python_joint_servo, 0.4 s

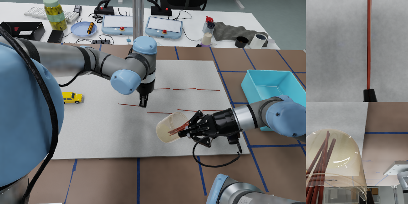R joints 60 -110 144 -82 -41 39, 289 -151 169, -1 87 -50, -100 -1 1, 4. L joints -117 -118 -99 -53 89 -110, 488 -27 67, 0 0 -100, 99 -13 0, 2. Camera 4 2 711, 61 -9 -79, -5 -100 7
right.servo_j([1.053, -1.916, 2.511, -1.425, -0.713, 0.678])
right.gripper.move(0.004)
left.servo_j([-2.039, -2.061, -1.720, -0.918, 1.552, -1.922])
left.gripper.move(0.002)

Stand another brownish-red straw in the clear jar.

right.gripper.move(0.000)
left.servo_j([-2.042, -2.067, -1.641, -1.090, 1.443, -1.819])
left.gripper.move(0.000)
